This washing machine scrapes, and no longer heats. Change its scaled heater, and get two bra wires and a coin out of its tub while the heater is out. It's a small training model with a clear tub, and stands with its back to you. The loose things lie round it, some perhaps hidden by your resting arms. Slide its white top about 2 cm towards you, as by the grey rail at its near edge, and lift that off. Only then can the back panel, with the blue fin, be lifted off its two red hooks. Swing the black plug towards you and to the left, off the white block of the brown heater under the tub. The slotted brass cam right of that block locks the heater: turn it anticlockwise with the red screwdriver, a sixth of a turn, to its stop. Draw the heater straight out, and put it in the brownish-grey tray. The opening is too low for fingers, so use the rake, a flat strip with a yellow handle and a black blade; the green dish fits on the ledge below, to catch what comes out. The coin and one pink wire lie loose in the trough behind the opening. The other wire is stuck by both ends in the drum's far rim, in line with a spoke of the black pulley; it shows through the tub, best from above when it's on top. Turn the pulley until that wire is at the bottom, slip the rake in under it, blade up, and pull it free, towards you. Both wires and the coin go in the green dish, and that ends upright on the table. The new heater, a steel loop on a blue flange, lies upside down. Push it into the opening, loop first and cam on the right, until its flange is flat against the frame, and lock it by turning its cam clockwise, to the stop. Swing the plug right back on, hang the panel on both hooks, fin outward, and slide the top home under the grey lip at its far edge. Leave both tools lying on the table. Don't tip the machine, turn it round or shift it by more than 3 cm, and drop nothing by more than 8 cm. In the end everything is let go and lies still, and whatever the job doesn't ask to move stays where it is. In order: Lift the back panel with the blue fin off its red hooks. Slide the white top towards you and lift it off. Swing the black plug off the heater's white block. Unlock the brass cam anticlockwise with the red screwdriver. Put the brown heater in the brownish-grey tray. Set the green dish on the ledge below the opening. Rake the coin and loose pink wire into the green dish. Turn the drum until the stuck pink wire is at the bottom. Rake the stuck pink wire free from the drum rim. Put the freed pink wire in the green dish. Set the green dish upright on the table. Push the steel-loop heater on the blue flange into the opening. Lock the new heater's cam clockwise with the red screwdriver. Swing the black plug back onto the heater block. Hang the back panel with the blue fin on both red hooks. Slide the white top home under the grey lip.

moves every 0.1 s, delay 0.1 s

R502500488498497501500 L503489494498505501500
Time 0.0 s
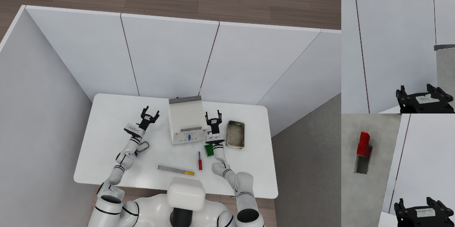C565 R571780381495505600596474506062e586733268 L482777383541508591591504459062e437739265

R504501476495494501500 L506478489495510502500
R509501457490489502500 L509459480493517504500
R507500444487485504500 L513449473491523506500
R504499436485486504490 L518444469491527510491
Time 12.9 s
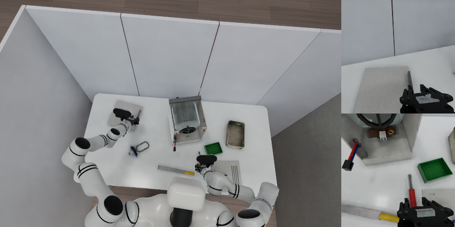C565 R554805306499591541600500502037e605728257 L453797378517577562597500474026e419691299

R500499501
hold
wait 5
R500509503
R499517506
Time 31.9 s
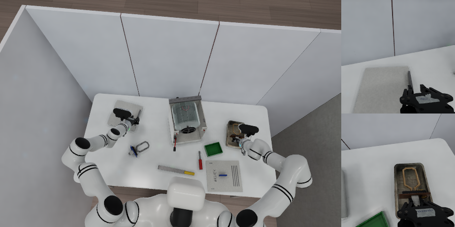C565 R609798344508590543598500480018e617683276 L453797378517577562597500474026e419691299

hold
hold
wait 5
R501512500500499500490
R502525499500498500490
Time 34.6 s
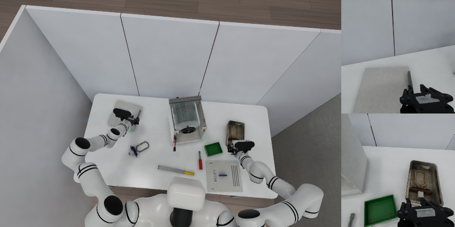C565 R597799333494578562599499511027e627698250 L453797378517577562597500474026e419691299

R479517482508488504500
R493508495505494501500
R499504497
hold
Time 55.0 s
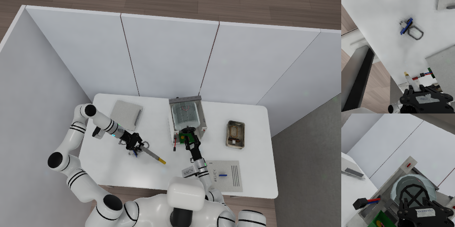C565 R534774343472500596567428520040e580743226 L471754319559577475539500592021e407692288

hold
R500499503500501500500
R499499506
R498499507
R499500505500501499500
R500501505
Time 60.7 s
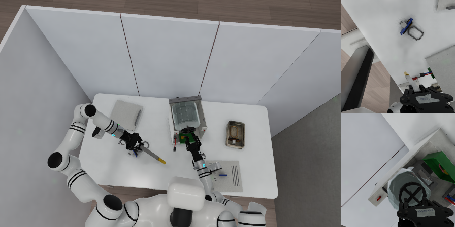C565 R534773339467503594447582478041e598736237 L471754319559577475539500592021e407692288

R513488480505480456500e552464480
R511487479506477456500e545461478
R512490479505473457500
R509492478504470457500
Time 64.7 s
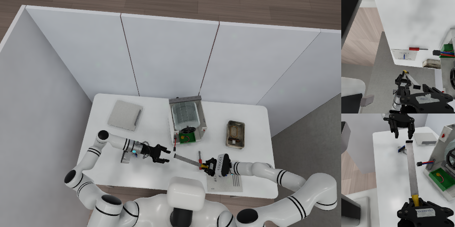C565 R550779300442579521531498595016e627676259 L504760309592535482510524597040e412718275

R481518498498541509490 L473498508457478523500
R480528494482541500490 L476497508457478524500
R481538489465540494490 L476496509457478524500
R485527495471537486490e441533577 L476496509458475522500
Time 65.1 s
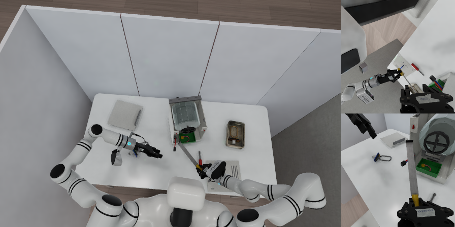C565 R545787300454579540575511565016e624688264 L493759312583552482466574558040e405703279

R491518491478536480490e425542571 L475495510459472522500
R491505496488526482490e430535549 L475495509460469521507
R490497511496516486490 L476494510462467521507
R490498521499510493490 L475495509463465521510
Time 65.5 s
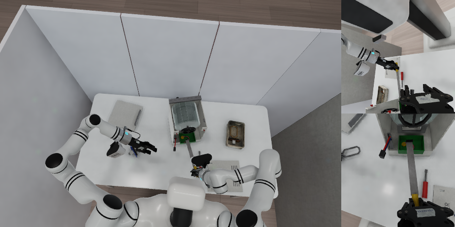C565 R542793299490595529597504522016e601700287 L484757315573565479432571483044e405690286

R489500524499506498490 L476494510465464521506
R495501516499503500490e496504500 L477494509466465520508
R498500508e501507497 L479494508468467519505
L484495507476476514505
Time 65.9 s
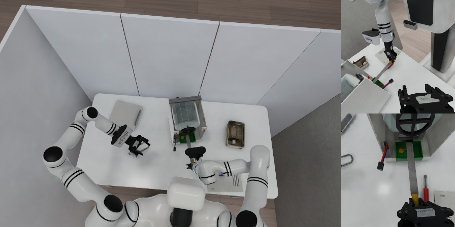C565 R539793305495596528599500515016e593701291 L475756317563574477444523420054e407680289

L489495506484484509500
L495498503492492505500
hold
hold
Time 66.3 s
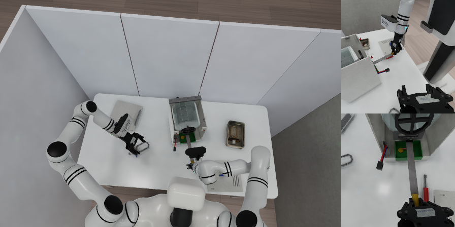C565 R539793305495596528599500514016e594702290 L471754319559577475461500408057e410677292

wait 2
R499499508
R499499515499500499490
R497499524
R496500527
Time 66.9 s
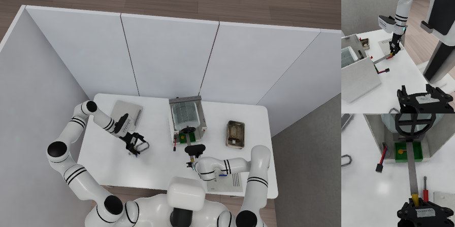C565 R539794309496596527599500515016e593701291 L471754319559577475461500408057e410676292

R496500530
R496500532500501500490
R495500535
R494500535
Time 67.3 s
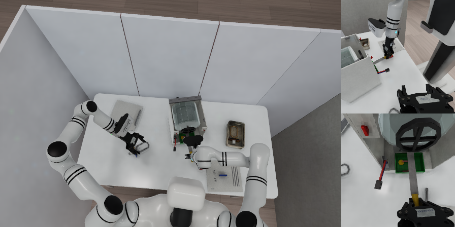C565 R538794320497596526599499515016e591698293 L471754319559577474461500408057e410676292

R495499530
R496498526
R496495519502500500490
R496492514503500501490
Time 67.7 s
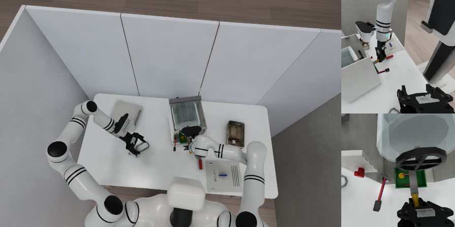C565 R536794331497596527599499515016e587697295 L471754319559577474461500408057e410676292

R498495501
R501498492
R502500485
R504501484
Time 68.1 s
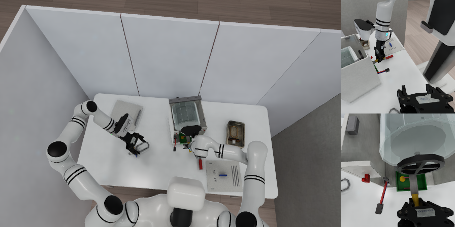C565 R535792332496596529599500515016e588697294 L471754319559577474461500408057e410676292

R504503481
R504505479498500499490
R504504477
R504502477
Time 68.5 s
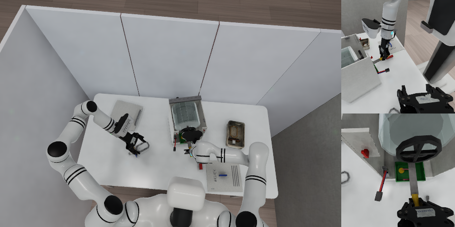C565 R537793324497596528599499514016e590698293 L471754319559577474461500408057e410676292

R504502475
R504501475
R504500476
R504500477
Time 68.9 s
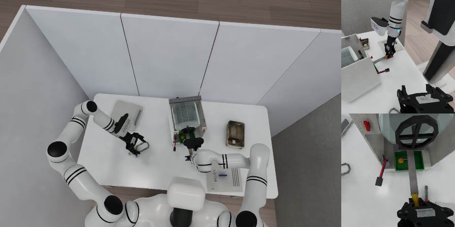C565 R538793315497596528599499514016e592699292 L471754319559577474461500408057e410676292

R504501480
R503501481
R502498483498500500490
R502496484496499500490
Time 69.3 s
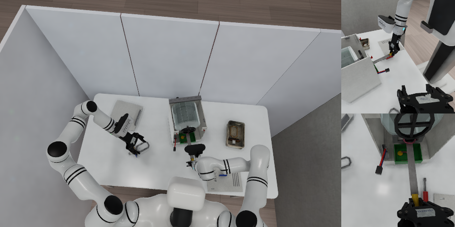C565 R539793308497596527599499514016e593701291 L471754319559577474461500408057e410676292

R502494488497500499490
R502493490497500499490e501499500
R500495493e501501499
R500498498
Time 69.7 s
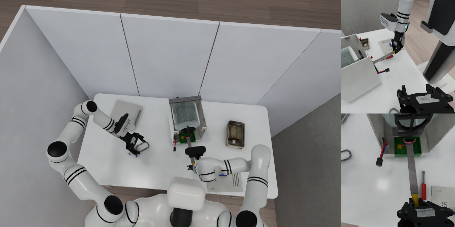C565 R540791302497597522599499515016e593700291 L471754319559577474461500408057e410676292

hold
hold
hold
hold
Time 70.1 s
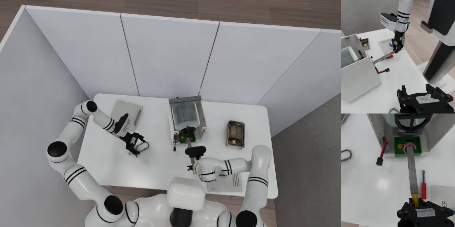C565 R540791302497597522599499515016e594700291 L471754319559577474461500408057e410676292

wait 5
R505492492499497500490
R510485485498494500490
R515477487498487500490 L511506499499498497500
R517473490497481500490 L523512498499496494500
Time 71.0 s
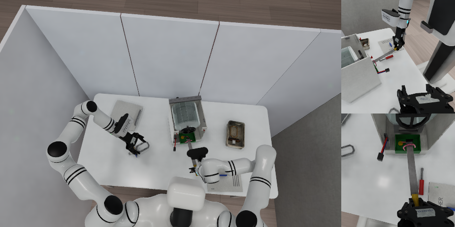C565 R543787298496598520597499522016e598696290 L471755319559576475461500408057e410678292

R516470507498468501490 L541522494497494489500
R514469522499455503490 L553528493495493486500
R512474530501453503490 L558531491494493485500
R510478527502450502490e515474485 L559530491495492485500
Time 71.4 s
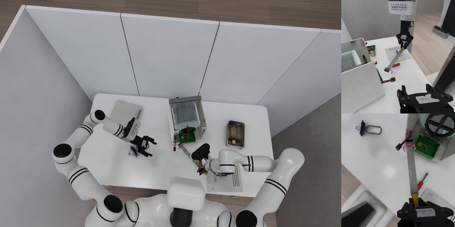C565 R549777298487599510572503569016e610680284 L488764318572566478470501405057e411688292

R506485521503456501490 L545524493496494489500
R503490516504464500490 L533517494497496492500
R501496509502485500490 L517508499499497495500
R500499503 L505502499
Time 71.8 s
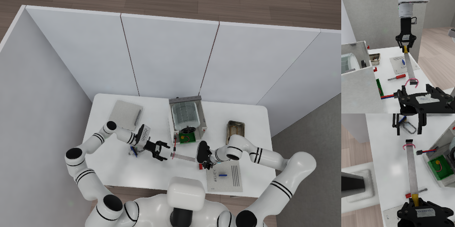C565 R551772304482598504523500597016e613675281 L504773315582554480477500403057e415702292

hold
hold
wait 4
L511506498
L521513495
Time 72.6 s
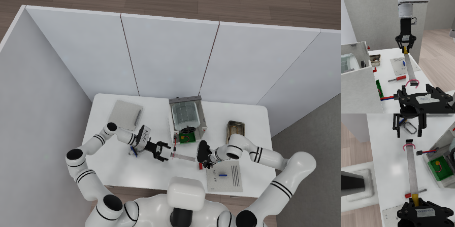C565 R551771305482598504523500597016e613675281 L505773316583553482478501402057e415704291

L523514491
L521511492
L512505496499501500460
L505501497499501500460
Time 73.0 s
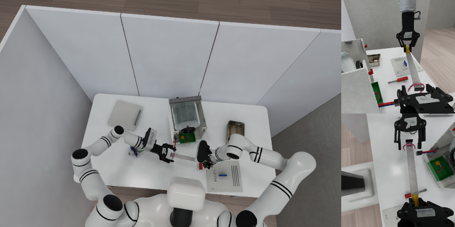C565 R551771305482598504523500597016e613675281 L514778314583553481478500403046e418707292

L501500499500500501460
L501500498500500500460
L500500498500501500460
L500501499500501500460
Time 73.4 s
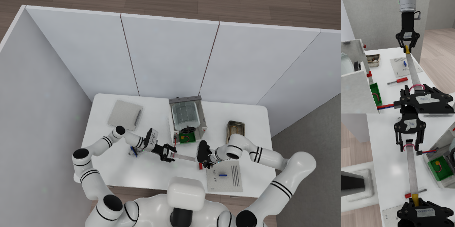C565 R551771305482598504523500597016e613675281 L514778314583553481478500402042e419707293

hold
hold
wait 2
R500510501
R500520501
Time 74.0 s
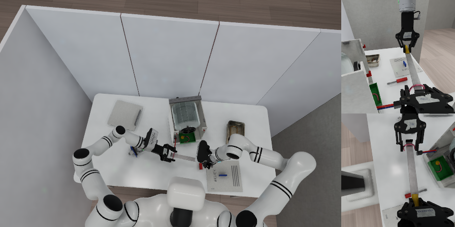C565 R551773305482598505522499598016e612677282 L514778314583553481477500403042e419707293

R496533497499499500490 L498489501500499501490
R490540496499497501490 L496478503500498502490
R477545494499492502490 L485473512501496507490
R467548494499488503490 L476474520502493512490
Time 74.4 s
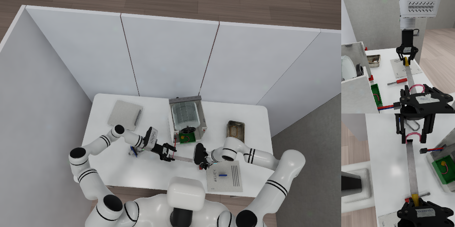C565 R547785306481598505519499598016e609685284 L512773314581555482480499402042e416702293

R460549493499487504490 L471476523504492514490
R462549494499488504490 L471476522504493514490
R473546494499491503490 L475480519503494512490
R485544496499496501490 L480482517503495510490
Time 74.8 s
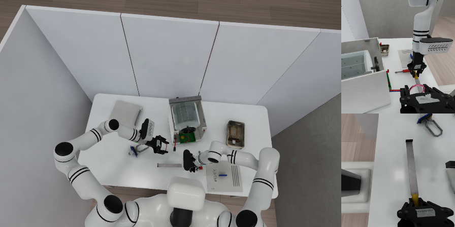C565 R532804304475597501500499600016e599700288 L502764323571570493491498400042e411684293

R495533498 L488491509502497505490
R499522498e494521492 L496496504
R501510499500500500519e500514492
R501503497499500500519
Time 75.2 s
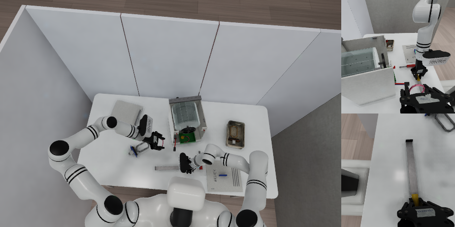C565 R530815304475597500498500600017e594709287 L498761326567574497495500400042e411677293

R500500499500499500516
hold
hold
hold
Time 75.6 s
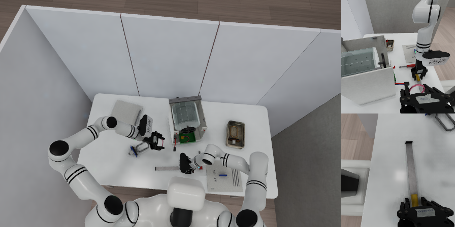C565 R530816304475597500498500600034e595710286 L498761326567574497495500400042e411677293

hold
R502491499
R504481499
R507472511503509503500
R509469519505518506500
R514473533509533511500
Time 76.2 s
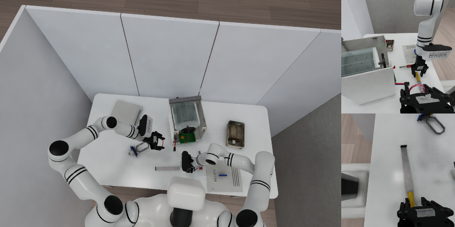C565 R533806307472596506511497599034e602708282 L498761326567574497495500400042e411677293

R515477545512545515500
R517479546513549517494
R515479546513550518494
R514481543512549517492
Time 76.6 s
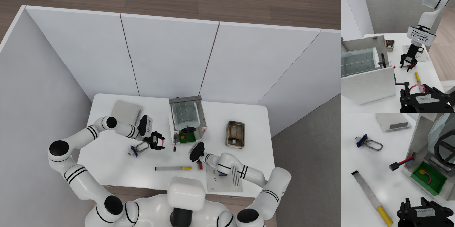C565 R540797329471583547575489566029e609717266 L498761326567574497495500400042e411677293

R514482541511547517500
R508488529508535513495e465536477
R506494519505524509500e471521491
R502499508502511504500
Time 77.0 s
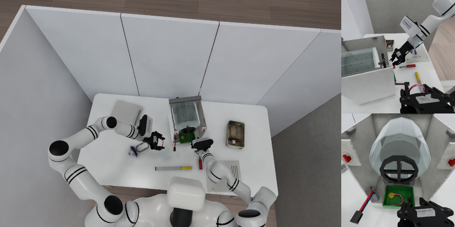C565 R545791342487571569598498521023e600733254 L498761326567574497495500400042e411677293

R501502501500503501500
R502501500
hold
hold
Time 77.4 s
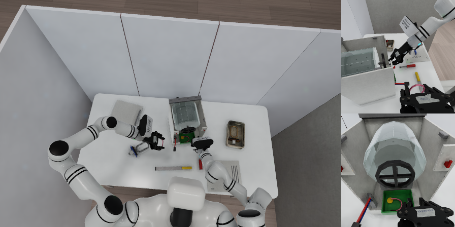C565 R545791344489570570599500515023e596735253 L498761326567574497495500400042e411677293

hold
R501509503
R501517507
R501521507499501499500
R500521507
R498516506e498498509
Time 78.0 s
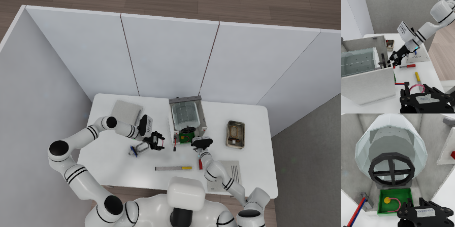C565 R546797346491571570599499514023e595736254 L498761326567574497495500400042e411677293

R499512504e501497509
R499509504
R499509504
R498505502500499500477
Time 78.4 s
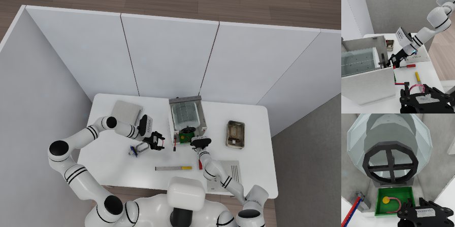C565 R546802348491571570599499514023e594735256 L498761326567574497495500400042e411677293

R499501501500499500477
R499500500500499500489
hold
hold
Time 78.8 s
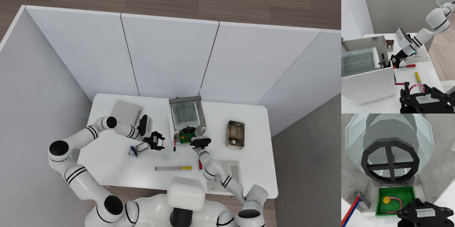C565 R546803348491571570599500514003e594735256 L498761326567574497495500400042e411677293

hold
R501496491
R503491483
R507492470 L512501495500501501490
R509494462 L524502490500501502490
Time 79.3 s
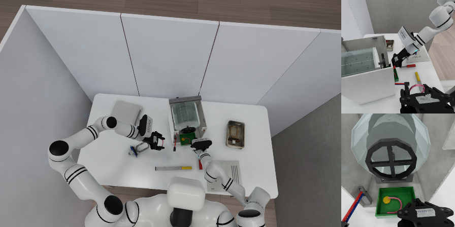C565 R547800344490571570599499515003e597735253 L498761326567574497495500400042e412676294

R505486460499497501498 L545504483501503504490
R500474465499493501498e528485486 L558507480501503506490
R495463473501488501498e534476498 L565505480501504507490
R492460476501485500498 L563507485502504508490
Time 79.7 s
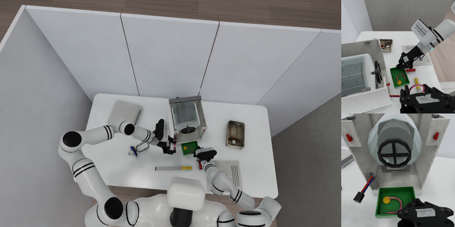C565 R548793329485571568598500522003e606731244 L516764321561579497497499400042e423672301

R490464483501483500498 L546514491502504506490
R488470487501482501498 L528523495502503504490
R495482496502489500498 L510528498501501503490
R500492501502497499498 L504525498
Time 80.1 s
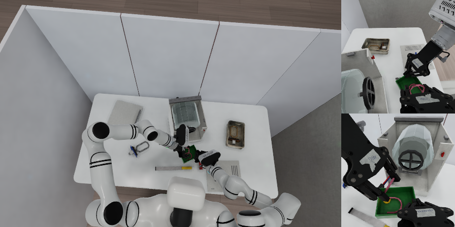C565 R544781321469571563590500544003e618719247 L532771317555584497494500400042e443670309

L500515500500500500514
L499506500500500500514
L500501501500500500512
hold
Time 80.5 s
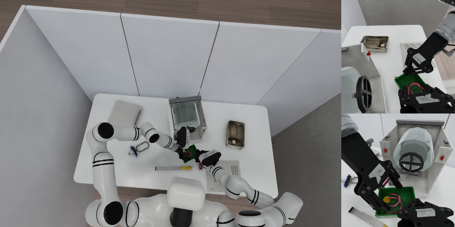C565 R544780321469571563590500544003e619718247 L532775317555584497494500400053e445673310

hold
hold
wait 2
L498493500501502501500
L496485500502505501500
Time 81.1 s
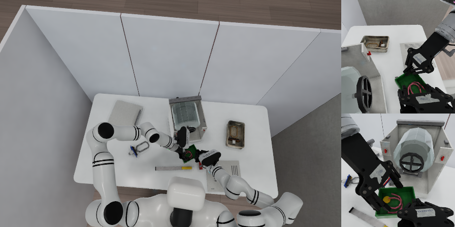C565 R544780321469571564590500544003e619718246 L531775317554584496493500400054e444673309

R510506503500501500498 L486489503507516501500
R520512506500502500498 L474499504511525503500
R536520510500505500498 L459513507514533505500
R542524513500507500498 L453519508518542505500
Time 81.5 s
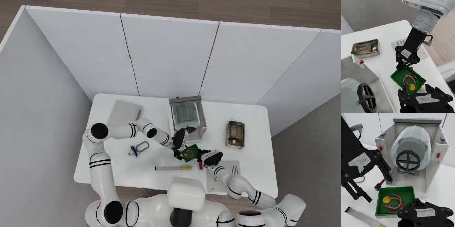C565 R548783323469570564590500543003e620716245 L524773317550586491463512408054e440674309

R547527514499507499498 L449524509517544506500
R546526514499506499498e506491493 L450524508517545506500
R547526514500507500498 L451524511517544506500
R547526513500507500498 L451524511516544506500
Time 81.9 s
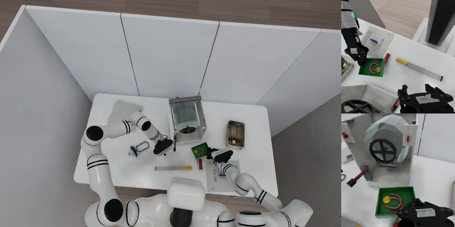C565 R567794329475570567594500535003e623713240 L501783322533594487409527468054e435680308

R547527512499507500498e501499500 L452524513515544506505
R546526513500507500498 L452524513515543506505
R536530510500504499498 L452524514515543506505
R525534506500504500498 L452524515514543506500
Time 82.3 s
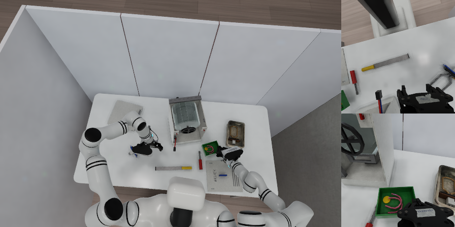C565 R582804333480570568596500528003e622714239 L484792327519598492407521530058e432684307

R512528503 L455522515513539506500
R505521500 L458521514512536506500
R502510500500501500518 L469515510509527504500
R502503499499501500518 L478510507506518503500
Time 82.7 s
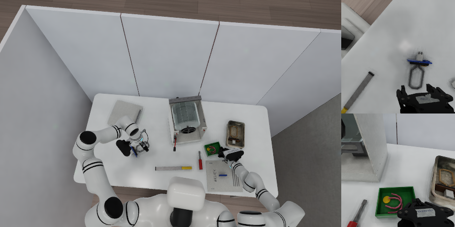C565 R586813335482570569597500526004e618720239 L467800334509600502438504579060e427686304

R502501499499500500514 L490505503503509502500
R502500500 L496502501
R502501500 L501500500
R503501500
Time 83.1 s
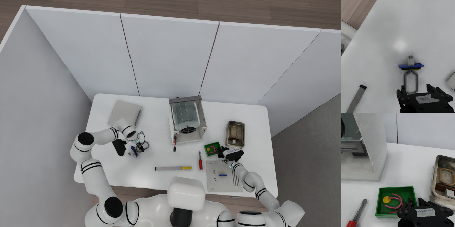C565 R586814335481571568597500526020e618720240 L462802335507600505448499585060e425687303

R502501499
hold
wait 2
R502489497 L500511500
R502478494 L501522500500501500500
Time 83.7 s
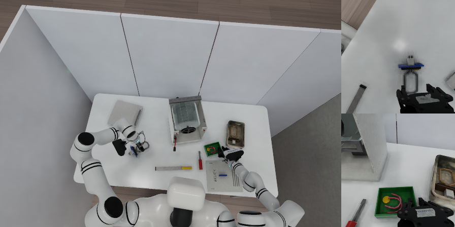C565 R587813334482571568597500526020e619719240 L463803335507600505448499585060e426688303

R491470488498499507500 L500524498
R478467481496498515500 L500521499
R466465475494496522500 L500516500
R458464471492495527500 L500513500
